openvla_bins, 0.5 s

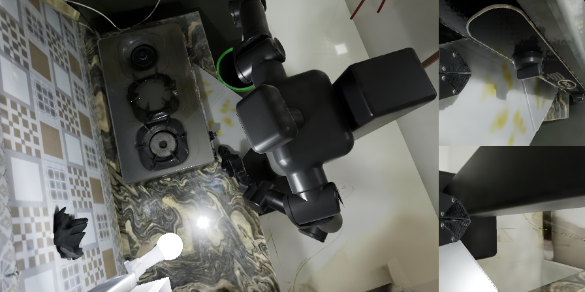R 267 -114 1441, 21 78 60, -95 30 -5, 0. L 9 15 1404, -44 -62 65, 87 -46 14, 0. Camera 1394, 0 -22 -97

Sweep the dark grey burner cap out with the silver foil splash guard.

118 107 133 128 128 128 0 130 126 128 128 128 128 0
